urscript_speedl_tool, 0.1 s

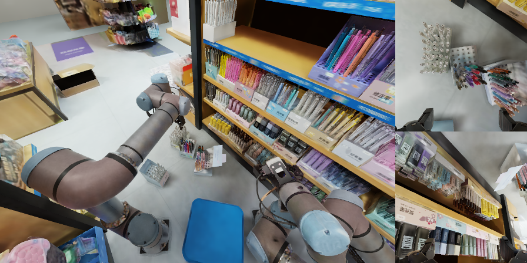R 272 544 305, 5 50 87, -100 5 2, 88. L -152 666 606, 11 99 -11, 91 -14 -38, 87. Camera 966, -2 76 65, 100 3 0

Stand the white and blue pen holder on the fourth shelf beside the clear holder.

speedl(in_tool([0.000, 0.000, 0.000, 0.00, 0.00, 0.00]), a=5) # right
rq_move(0) # right
speedl(in_tool([-0.213, -0.053, 0.198, 0.15, -0.59, -0.08]), a=5) # left
rq_move(0) # left
